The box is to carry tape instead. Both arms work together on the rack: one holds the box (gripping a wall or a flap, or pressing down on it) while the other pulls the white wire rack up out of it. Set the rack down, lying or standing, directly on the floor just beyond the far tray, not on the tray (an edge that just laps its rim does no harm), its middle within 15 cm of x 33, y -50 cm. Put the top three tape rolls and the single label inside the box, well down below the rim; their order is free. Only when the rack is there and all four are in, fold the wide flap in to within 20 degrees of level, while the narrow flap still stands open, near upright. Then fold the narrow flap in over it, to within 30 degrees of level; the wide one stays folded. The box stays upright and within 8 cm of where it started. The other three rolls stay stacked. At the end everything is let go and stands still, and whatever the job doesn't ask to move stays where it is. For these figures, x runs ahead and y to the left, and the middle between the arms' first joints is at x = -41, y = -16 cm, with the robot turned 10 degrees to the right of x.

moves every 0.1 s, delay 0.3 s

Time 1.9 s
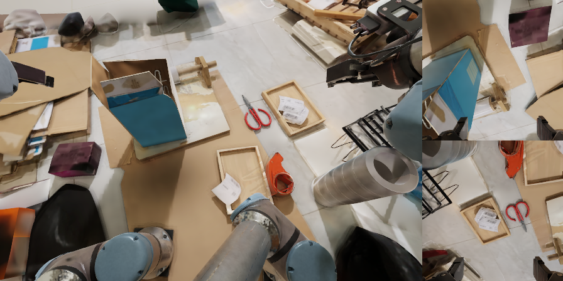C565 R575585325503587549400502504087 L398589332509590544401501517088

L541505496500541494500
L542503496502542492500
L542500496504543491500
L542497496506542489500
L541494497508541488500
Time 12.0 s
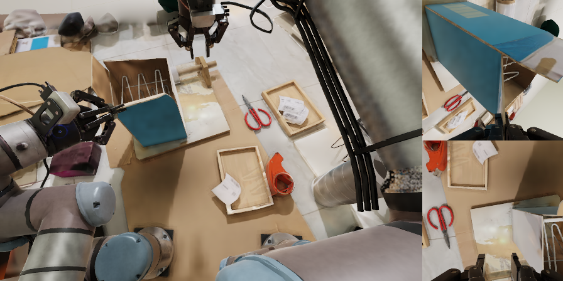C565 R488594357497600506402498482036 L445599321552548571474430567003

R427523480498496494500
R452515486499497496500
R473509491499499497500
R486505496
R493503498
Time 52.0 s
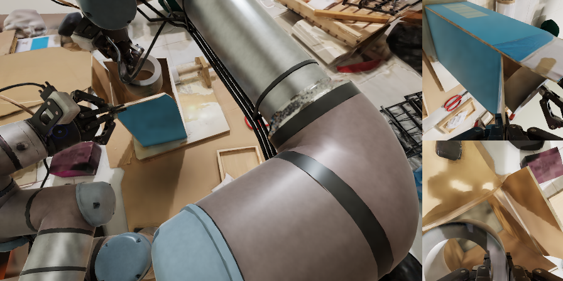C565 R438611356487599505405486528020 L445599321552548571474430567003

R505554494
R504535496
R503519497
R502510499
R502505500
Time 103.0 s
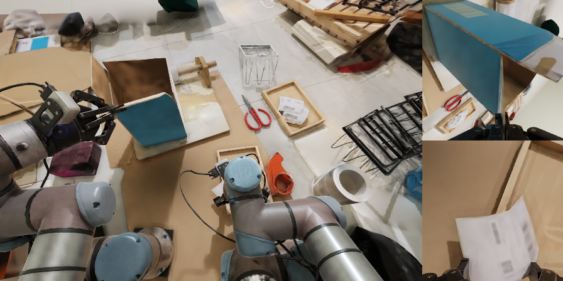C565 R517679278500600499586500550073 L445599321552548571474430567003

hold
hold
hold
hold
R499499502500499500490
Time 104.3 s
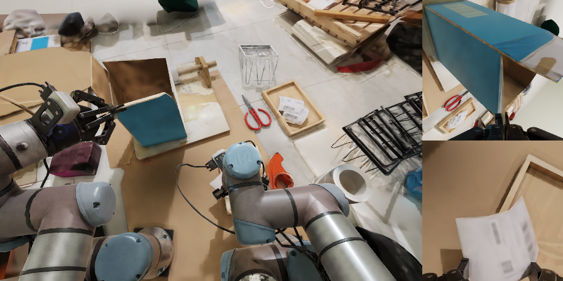C565 R515671285500600500581500559072 L445599321552548571474430567003

R477410580501458501490
R475406581501455501490
R474405580501454501490
R473406577501454501490
R473409572501455501490
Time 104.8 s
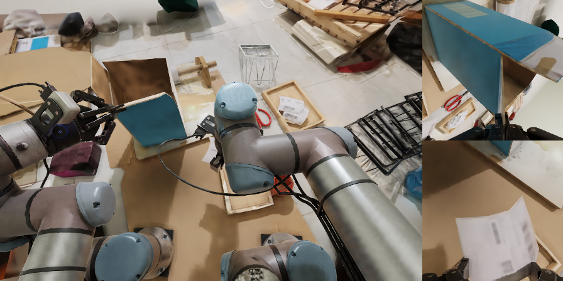C565 R510648307499600501553500585072 L445599321552548571474430567003

R474413567501456501490
R475419560501458500490
R477427553501461500490
R479436545501465500490
R481446537501470500490
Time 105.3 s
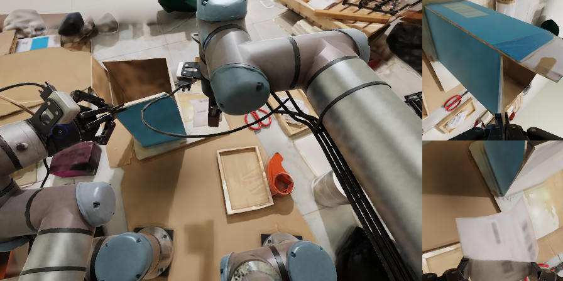C565 R501617332497600501504499600072 L445599321552548571474430567003

R485458529501476501490
R489470520501483501490
R492481512500489500490
R495489506500494500490
R497495503500496500490
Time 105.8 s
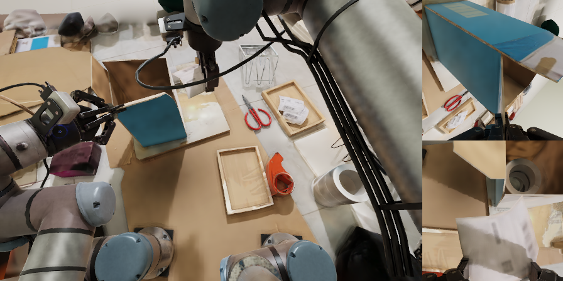C565 R495600344496600501472498596072 L445599321552548571474430567003

R498498501
hold
hold
R496500501500498500490
R488500504500492500490
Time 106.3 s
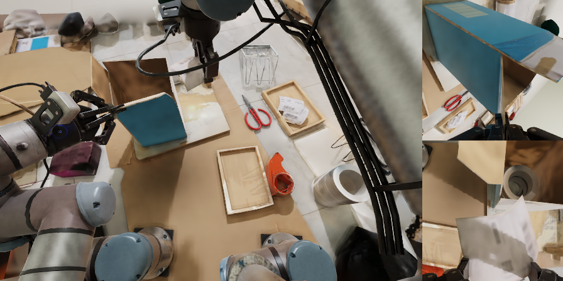C565 R494597346496600501467497594072 L445599321552548571474430567003

R476500510501483500490
R460500515501472501490
R445501519502462501490
R430502522502453501490
R419505521503447501490
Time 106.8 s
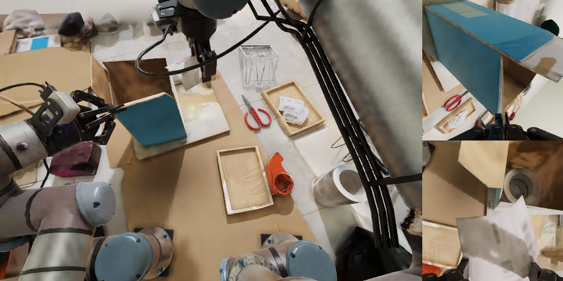C565 R491597347496600501460497592072 L445599321552548571474430567003

R411507519503443501490
R407510516504442502490
R408511511504444502490
R415512507503449502490
R427511504503457501490
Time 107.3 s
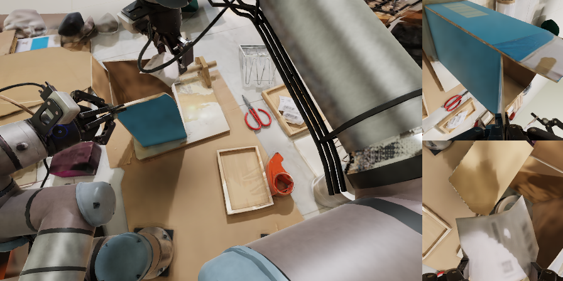C565 R471598353494600501422495562072 L445599321552548571474430567003

R445509502502468501490
R464507500501479501490
R479504500501488500490
R489503500500494500490
R495501500
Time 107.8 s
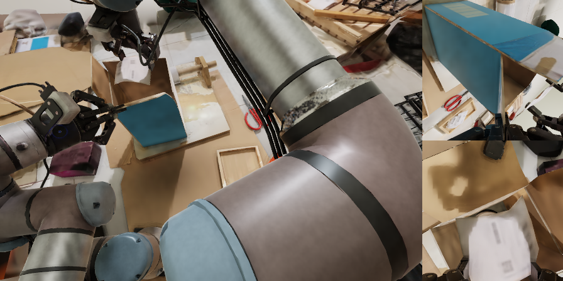C565 R447601355492600501402492517072 L445599321552548571474430567003

R498501500
hold
hold
hold
hold
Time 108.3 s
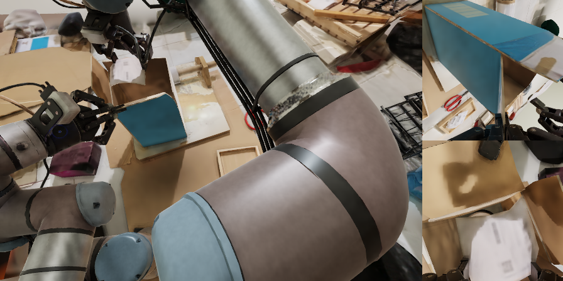C565 R443602355492600500401492509072 L445599321552548571474430567003

R500510502
R498534505
R497566508
R498594507
R500606504
R502595500
R503568499
R503542498
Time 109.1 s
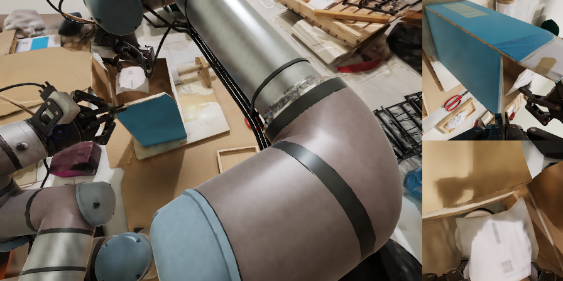C565 R442615356492600500401492509072 L445599321552548571474430567003

R503523499
R502512500
R502506500
R501503500
R501502500
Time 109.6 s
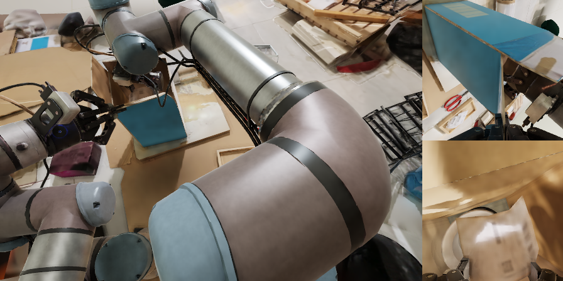C565 R442634356492600500401492509072 L445599321552548571474430567003

hold
hold
hold
R500500501
R500501500
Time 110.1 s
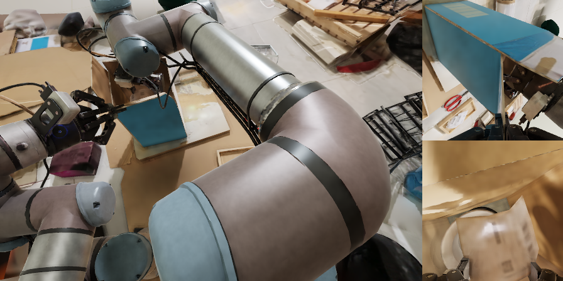C565 R443636356492600500401492509072 L445599321552548571474430567003

R500502500
R500503500
R500504500
R500504500
R500504500
R500503500
R500502500500500500515
R500501500500500500515
R500500500500500500515
R500500500500500500515
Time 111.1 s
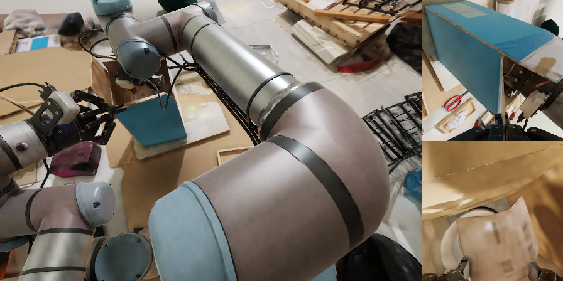C565 R443637356492600500401492509072 L445599321552548571474430567003

R500500500500500500514
hold
hold
hold
R499490501
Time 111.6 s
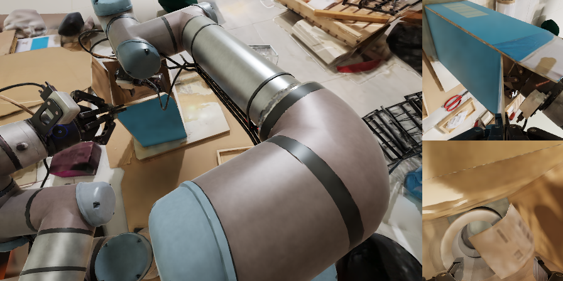C565 R443637356492600500401492509087 L445599321552548571474430567003

R498465502
R498433502
R499404499
R501391495
R503402492
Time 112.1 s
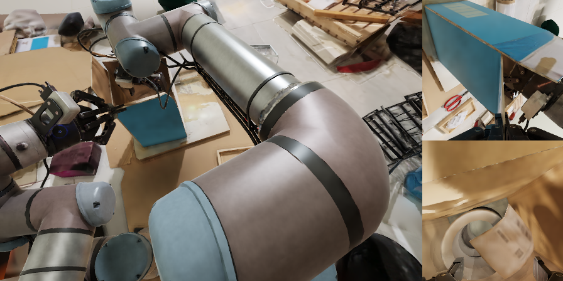C565 R443635356492600500401492509087 L445599321552548571474430567003

R503428492
R502454493
R501474495
R500486497
R500492498
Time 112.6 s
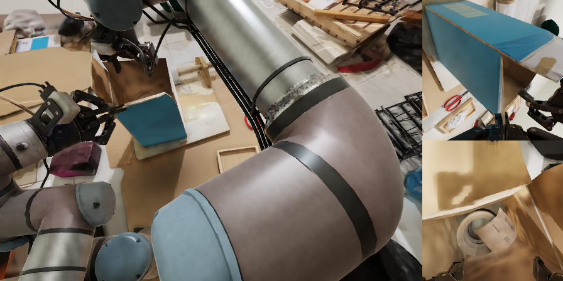C565 R443608356492600500401492509087 L445599321552548571474430567003

R499495498
R499498499
hold
hold
hold
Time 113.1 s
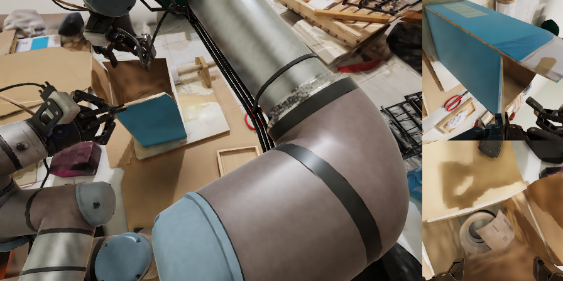C565 R443603355492600500401492509087 L445599321552548571474430567003

hold
hold
hold
hold
hold
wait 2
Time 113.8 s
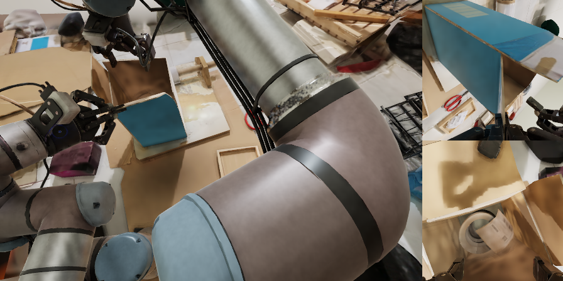C565 R443603355491600501401491509087 L445599321552548571474430567003

hold
R516496505500501500500
R556488514500506498500
R610477522500512496500
R603477519500511496500
R640471516500515495500
R608478509500512496500
R631475501499515496500
R599481498499511497500
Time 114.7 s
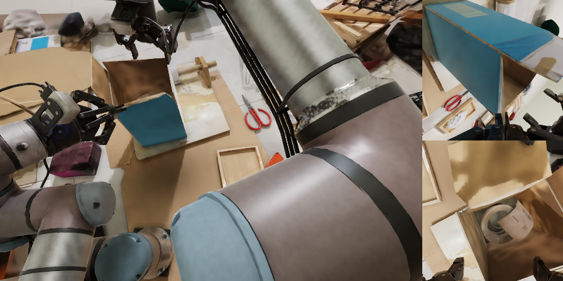C565 R462600359494600501401494516087 L445599321552548571474430567003

R608481491499513496500
R592484488499511497500
R569488489499508497500
R545492491499505498500
R525495494
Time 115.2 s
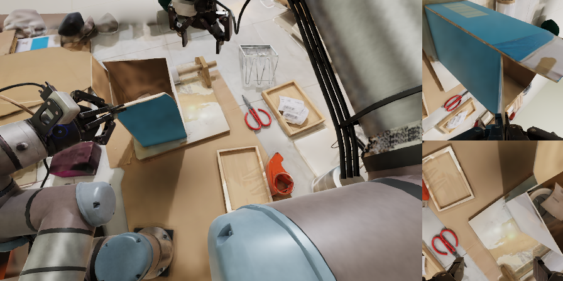C565 R496593361498600501404498529087 L445599321552548571474430567003

R512497497
R506498498
R503498499
R501498499
hold
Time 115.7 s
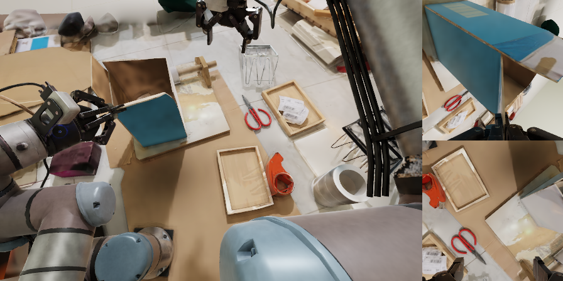C565 R510591359500600500406500534087 L445599321552548571474430567003

hold
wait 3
L499496504498500501532
L498492507495499501532
L496488511493498502532
L496487512493498502532
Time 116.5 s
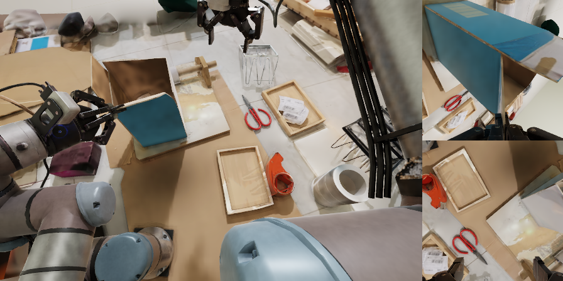C565 R510591359500600500406501535087 L445599321552548571474430567003

L496486513492498502520
L495485514491498502500
L495484515491498501500
L496486513492498501500
L497489515490497502500
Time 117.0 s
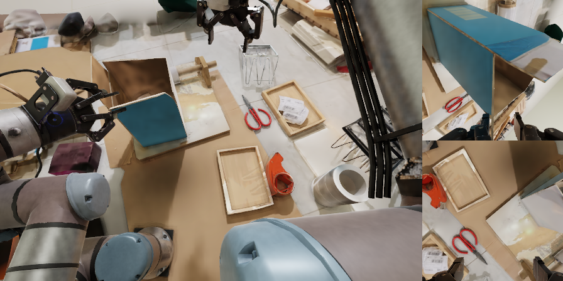C565 R510590359500600500406500535087 L444596324550554568474434571035

L498491517488497503500
L498494515489497502500
L499495517488497503500
L499495518487497503500
L499496515489498503500
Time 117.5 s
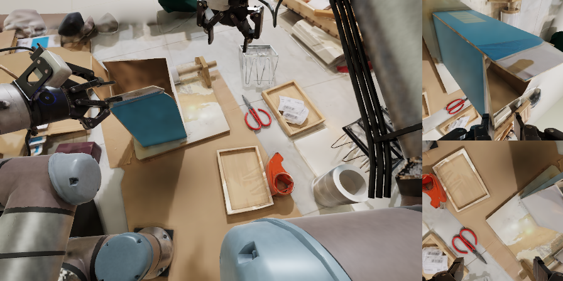C565 R510590359500600500406500535087 L443592328547561564473441576035

L499498517488498503500
L499500518487498503500
L499501515489498503500
L500502517488498503500
L500502518487498504500
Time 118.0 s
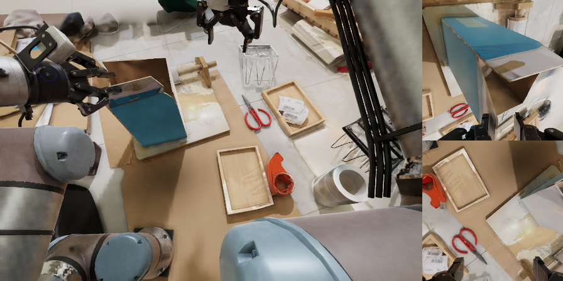C565 R510591359500600500406500535087 L442591333544570556473451583035

L500502516489499503500
L500505516489499503500
L500507517488499504500
L500508515489499503500
L500509516488499504500
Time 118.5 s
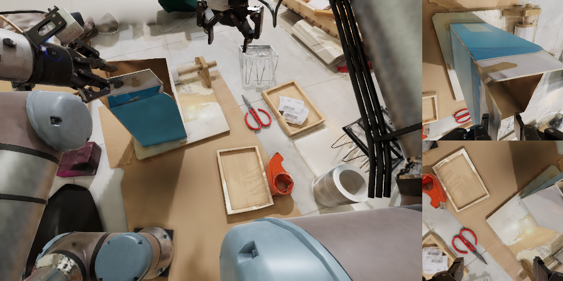C565 R510591359500600500406500535087 L442592338541578548473460587035

L500510517488499504500
L500509515489499503500
L501511515489499504500
L501513515488500504500
L501513513489500504500
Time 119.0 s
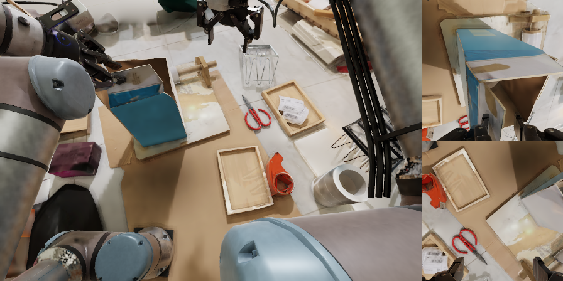C565 R510591359500600500406500535087 L442594343537584539473470591035

L501514514488500504500
L502515514488500504500
L502514513489500504500
L502516512489500503500
L502517511489500503500
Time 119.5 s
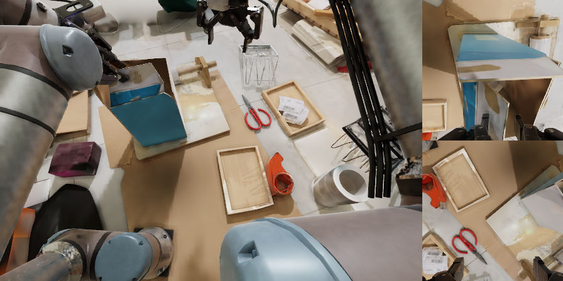C565 R510591359500600500406500535087 L442598347534590527473481595035

L501517510489500502500
L501517509490501502500
L501516509490501501500
L501515508491501501500
L501514507492501501500
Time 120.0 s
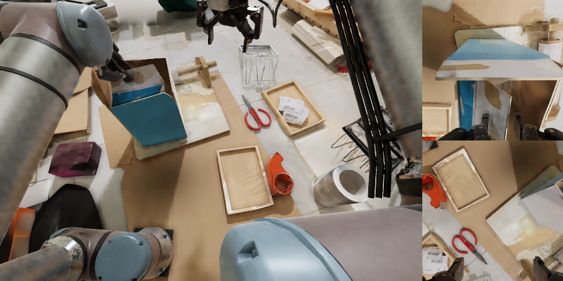C565 R510591359500600500406500535087 L442603351531593518474490596035

L501510506494501501500
L501510504496500501500
L501509504
L501509503
L501509503
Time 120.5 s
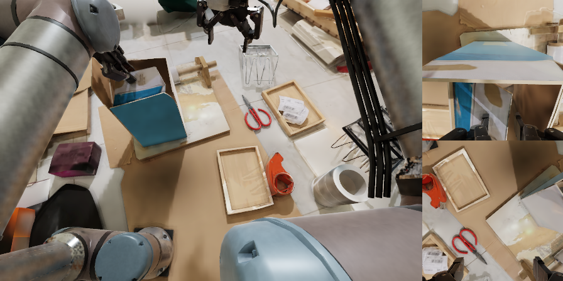C565 R510591359500600500406500535087 L443607353530595509475499597035

L501509503
L500509502
L500508502
L500508502
L500507501
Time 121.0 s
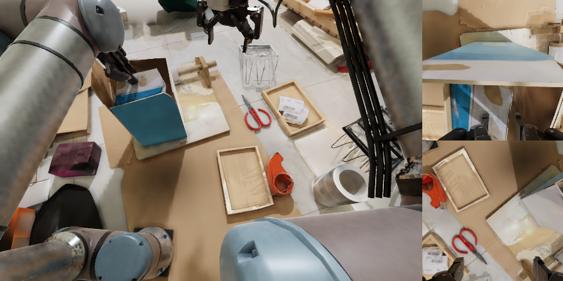C565 R510591359500600500406500535087 L443609354530595508475500597035

L500506501
L500506501
L500506501
L500505501
L500505501
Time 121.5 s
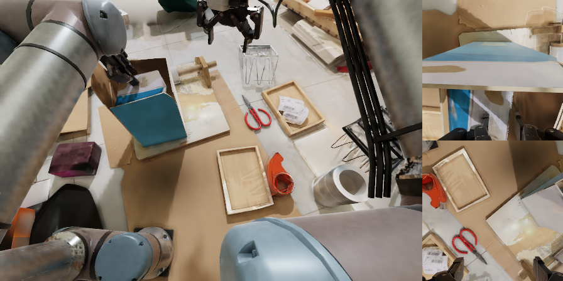C565 R510591359500600500406500535087 L443611354530595508475500597035

L500505501
L500505502
L500505502
L500505502
L500505501
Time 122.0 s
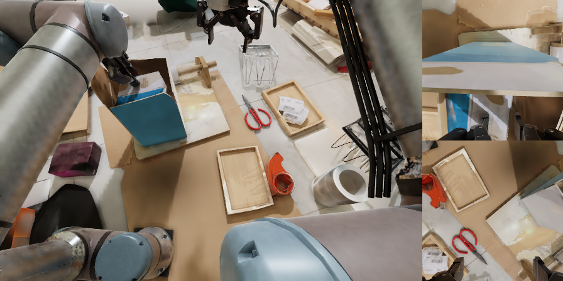C565 R510591359500600500406500535087 L443612354530595508475500597035

L500505501
L500504501
L500503500
L500502500
hold
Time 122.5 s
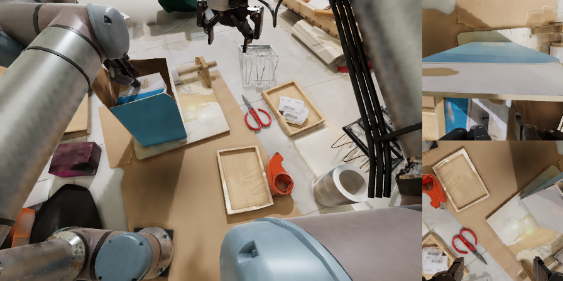C565 R510591359500600500406500535087 L443613355530595508475500597035

hold
L495493499
L484472496
L469446489
L456421481
L451411473
L457420473
L469442478
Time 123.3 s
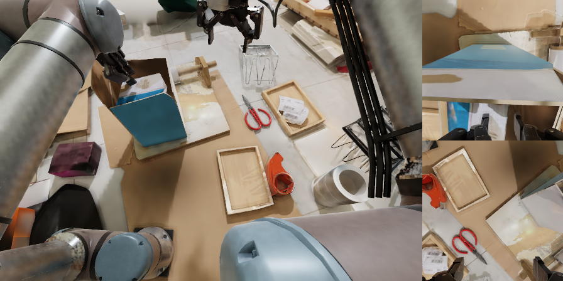C565 R510591359500600500406500535087 L440609354530595507475500597035

L481463485
L490479491
L495488495
L498494498
hold
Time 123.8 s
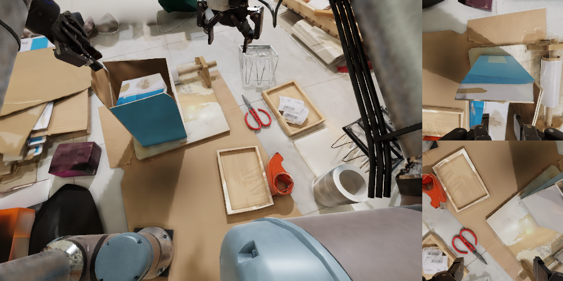C565 R510591359500600500406500535087 L428588347530595507475500597035

L502501501
L502503501
L502504501
L502504501
L501503501
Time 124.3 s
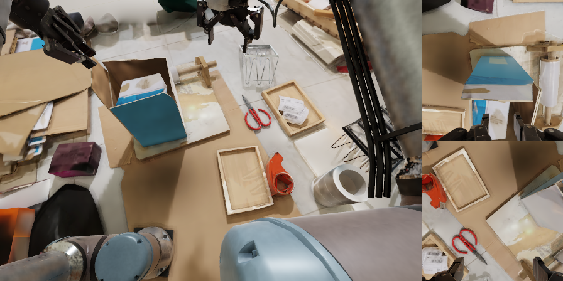C565 R510591359500600500406500535087 L427586346530595508475500597035

L501502501
hold
hold
hold
hold
L494501497
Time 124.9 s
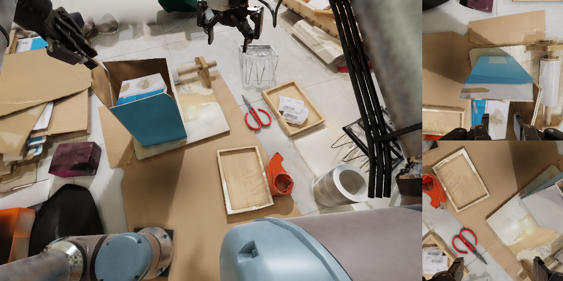C565 R510591359500600500406500535087 L428587347530595508475500597035

L489502494
L484504491
L481505489
L480505488
L483504489
L485508491
L487512492
L489516493
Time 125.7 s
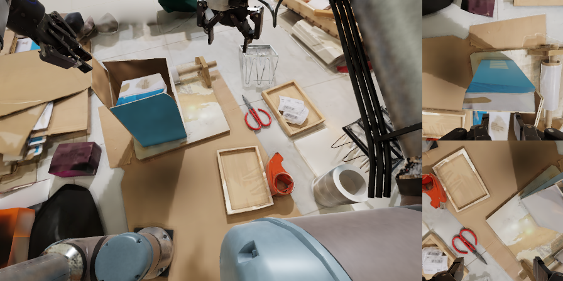C565 R510591359500600500406500535087 L423588344530595508475500597035

L490517494
L497517496
L504517498
L510517500
L513515501
